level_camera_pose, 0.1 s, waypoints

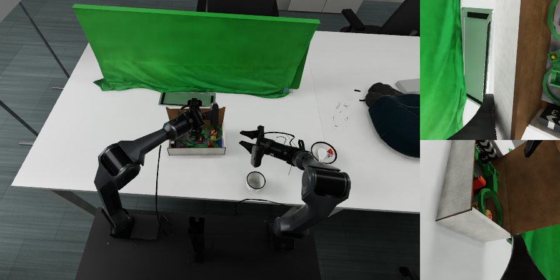R 152 781 492, -78 32 54, -1 -87 50, 40. L -44 753 579, -1 77 64, 1 64 -77, 80. Camera 934, 2 85 52, 100 -2 0
R538695373422532554499413550040 L489688395499577564501564423080

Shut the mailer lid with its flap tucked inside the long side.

R529699380422533554498413550040 L489697384499585553501553415080
